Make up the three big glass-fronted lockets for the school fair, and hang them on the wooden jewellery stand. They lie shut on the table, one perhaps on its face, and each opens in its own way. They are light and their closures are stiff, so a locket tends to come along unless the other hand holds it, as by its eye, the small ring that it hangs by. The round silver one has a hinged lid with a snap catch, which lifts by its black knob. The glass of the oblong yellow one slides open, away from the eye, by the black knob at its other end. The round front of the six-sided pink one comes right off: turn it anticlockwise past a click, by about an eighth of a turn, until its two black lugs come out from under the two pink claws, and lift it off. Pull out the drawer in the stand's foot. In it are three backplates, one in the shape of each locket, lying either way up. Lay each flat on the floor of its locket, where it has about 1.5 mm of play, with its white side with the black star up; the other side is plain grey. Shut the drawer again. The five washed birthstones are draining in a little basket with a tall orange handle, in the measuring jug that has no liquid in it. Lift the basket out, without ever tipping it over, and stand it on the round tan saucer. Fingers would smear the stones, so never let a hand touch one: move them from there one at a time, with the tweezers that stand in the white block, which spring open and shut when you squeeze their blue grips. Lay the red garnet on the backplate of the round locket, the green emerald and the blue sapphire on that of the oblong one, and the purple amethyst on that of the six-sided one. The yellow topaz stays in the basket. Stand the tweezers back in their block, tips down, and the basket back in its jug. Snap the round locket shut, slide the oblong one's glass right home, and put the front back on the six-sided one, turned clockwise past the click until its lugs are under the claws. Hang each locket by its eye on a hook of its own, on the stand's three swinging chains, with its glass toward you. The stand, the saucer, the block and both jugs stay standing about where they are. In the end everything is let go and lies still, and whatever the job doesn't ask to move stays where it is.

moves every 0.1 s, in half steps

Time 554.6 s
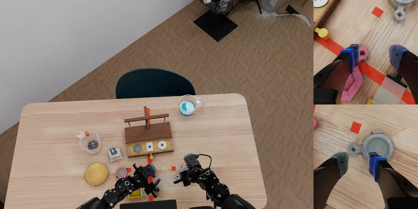C564 R530810317465589529589523538030e574743262 L501812315560569540557499418043e434754264

R548516472490494495500 L558494501506512495494
R540526473490492497500 L564496499507514493494e541516509
R542532471490494497500 L570496498507514491500e545518510
R534524477492496497500 L556494501507510493500
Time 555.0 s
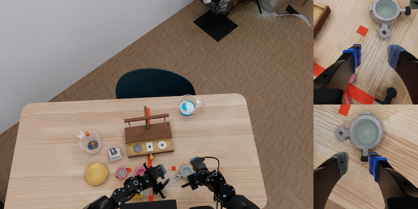C564 R537814313464590523588524542030e577740261 L511811314566565538550500413037e441757266

R519514484494498498500 L542504499504508496500
R507506491 L536510501502506498500
R500504494 L532510503502506498500
R500504494 L528506504504506496500
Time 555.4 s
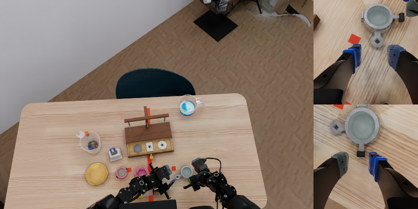C564 R538815312465591522588524542030e577740261 L517813314568563537547500412037e445758267

R500504496 L522506504
R500504496 L520506504
R500502496 L520504504502504498500
L520504504
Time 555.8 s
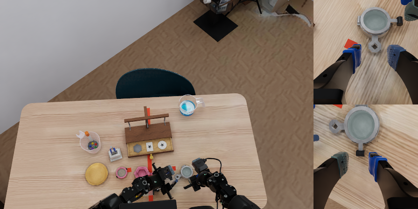C564 R539815312465591522588524542030e577740261 L520815314569562536546500411037e448759268

L518506503
L514502501
L510498501
L504498502
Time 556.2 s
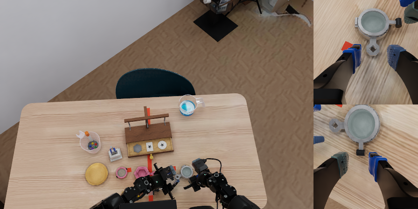C564 R539815312465591521588524542030e577740261 L521815314570562536546500411037e450759269

L504498502
L504498502
L504498502
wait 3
R496516502 L504516504502502500500
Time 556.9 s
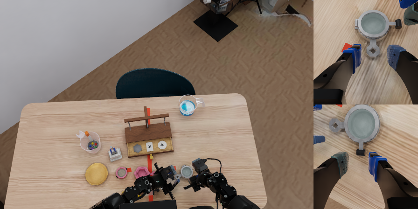C564 R539816312465591521588523542030e576740261 L522816315570562536545501411037e451759269

R492534505 L509532507
R488538505 L512536505
R485530511 L516528503
R489516509502500504471 L512514503500502500462
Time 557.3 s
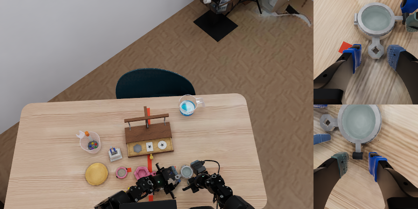C564 R538822311465592520587524542023e573744262 L523822316570562536545502411031e456759272

R493504507502500502471 L506504500500502500462
R497498508502500500484 L502498500500502500476
R497498508502500500486 L502498500500502498478
R497498508502500500486 L502498500500500498478
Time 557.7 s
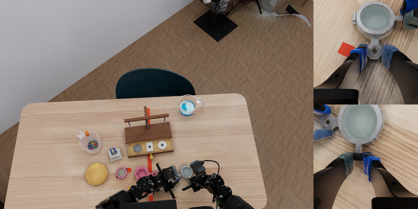C564 R537823311465591520587524542015e573745262 L524822316570562536544502410022e457759272

R498498506502500500486 L502498500500500500478
R500488506
R497478508
R498472506
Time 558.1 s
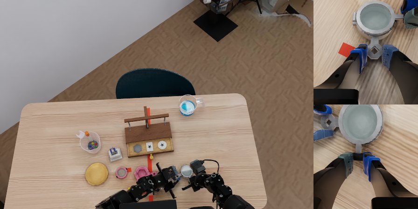C564 R537821312466592520587524542015e574744262 L524822316570562536544502410022e457759272

R498470506
R495462514
R492452521 L502500496
R486448529
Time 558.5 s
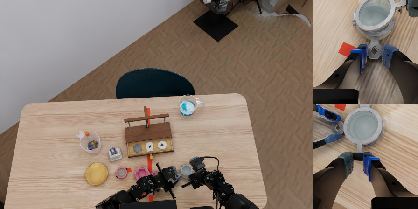C564 R536814314466592519588524542015e575741263 L524822316570562536544502410022e457759272

R485450537
R480454545
R476458550506502504490
R473468554506502504490
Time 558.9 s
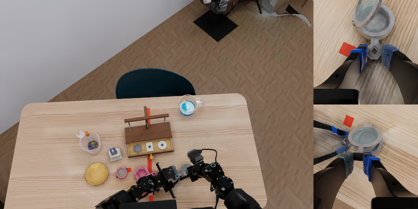C564 R533807320465592519587524543015e575741266 L523822316570562536545502411022e457759272

R473476556
R474486550
R477494540
R479498532
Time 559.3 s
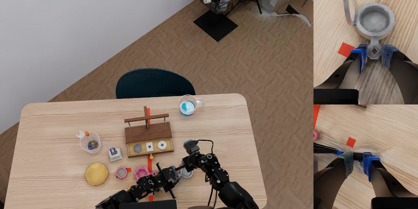C564 R529804329465591522587524542015e571744271 L524822316570562535544502410022e457759272

R486500519
R489500517
R489502515
R487502515
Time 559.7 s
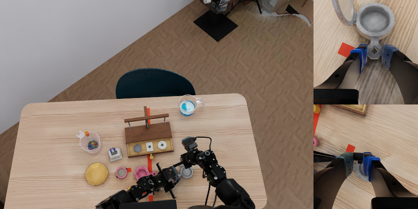C564 R528805332465591522588524542015e569746274 L524822316570562535544502410022e457759272

R487502515
R487502515
R487502515
R489500511
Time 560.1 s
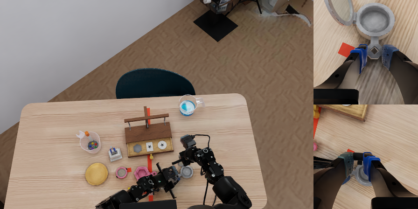C564 R527806335465591522588523542015e567747276 L524822316570562536544502410022e457759272

R492498505500500502514 L500500500500500500514
R494498503500500502514 L500500500498500500512
R494498502500500502512 L500500500498500500510
hold
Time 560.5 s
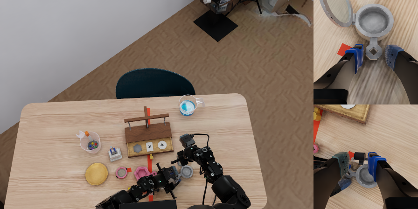C564 R526805336465591522587524542028e567747276 L524822316570562535544502410033e456759272

hold
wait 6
R504474498 L488478495
R508448495 L477454492
R490462521512506495506 L451458488
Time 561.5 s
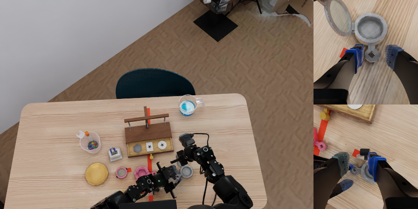C564 R525800335465591522588524542029e567747276 L523815315572561535543501410033e451759270

R472494544523512490506 L425482486
R452508542521508494500 L423496486
R443516539518508497514 L423496486
R446522548522510496513 L427490486
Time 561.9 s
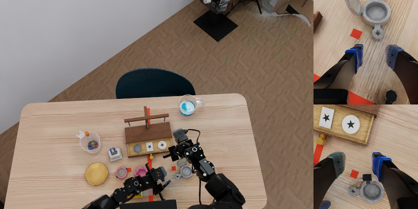C564 R519802344472588538592513538042e561750279 L510812313571561535543501410033e439756266

R444524542520508496508 L429492486
R447534536516508495507 L429490486
R455542534516508495507 L431488486
R460544529512508497500 L435490489
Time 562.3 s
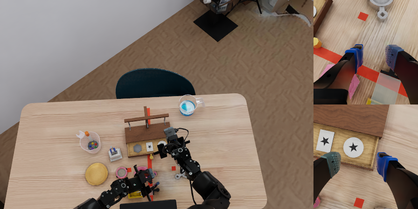C564 R511807352477583550594505534052e552754282 L500810310571562535543501410033e431753263

R470530518506504498500 L452496492
R481528510504502498500 L462496493
R489528509 L465494491
R494532503502502498500 L464494493
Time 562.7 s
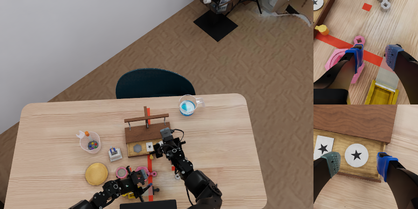C564 R507814354480582554595503531052e545755284 L491809309570562535543501410033e425749261

R494524505 L470496494
R494520503 L476496496
R494516503 L480498496
R496514504 L480498496
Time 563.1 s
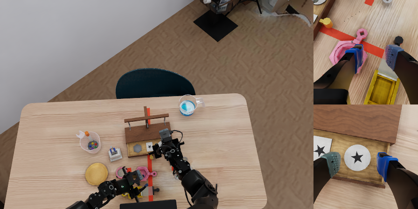C564 R506818355480581555595503531052e541756285 L487808308570562535544501410033e423747260

R496514504502500498500 L482496495
R498514504 L482496497
R496510502 L486498497
R498504500 L492500497
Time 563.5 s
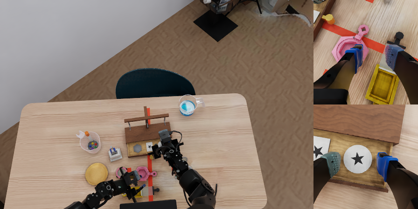C564 R506820355481581555595502530052e539756286 L485807308570562535544502410033e422746259

L496500498
hold
hold
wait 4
R500504500
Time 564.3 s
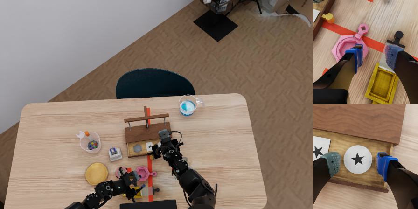C564 R506820356481581556595502530052e539756286 L484807308570562535544501410033e421746259

R500508498502498500500
R500512498
R500514498
R498510498498502498495
